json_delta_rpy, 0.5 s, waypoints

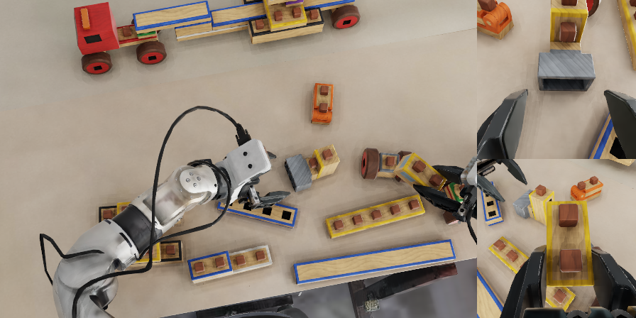R 279 -282 117, 56 66 -50, 75 -66 -2, 31. L 330 -71 39, 19 -82 -53, -97 -24 2, 61. Camera 70 17 929, 31 -3 -95, -10 -100 0

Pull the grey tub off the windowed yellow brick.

{"right": {"grip": 0.00}, "left": {"position": {"x": -0.3, "y": -4.4, "z": 9.5}, "rotation": {"roll": -1.4, "pitch": -0.6, "yaw": -0.3}, "grip": 0.77}}
